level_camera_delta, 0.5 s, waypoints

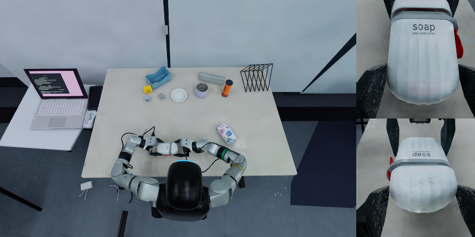R -13 1007 336, -91 42 4, 4 1 100, 67. L -88 1013 341, 86 50 -7, -7 -1 -100, 67. Camera 1071, 0 89 46, 100 0 0

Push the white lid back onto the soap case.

R486502500500504491459 L500501499500500500459
